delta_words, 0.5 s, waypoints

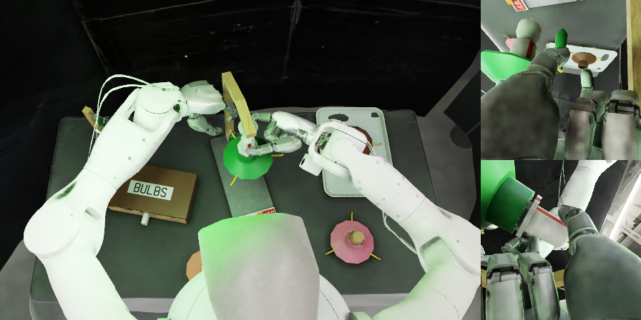R 22 843 412, -90 31 -31, 25 -20 -95, 45, tips -52 -67 200, -49 -123 200, -26 -78 97, -6 -80 91, 13 -86 81. L -40 917 501, 31 95 -1, 62 -20 76, 27, tips -45 78 195, -45 114 195, -25 79 97, -4 81 92, 15 86 82. Camera 1169, 0 92 40, 100 0 0

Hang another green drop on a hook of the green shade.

R right 0 tipaway 0 open 2t500499500i500500500m500500500l500500500 L left 163 down 83 away 34 ccw 25 tipleft 2 open 2t500501500i500499500m500500500l500500500
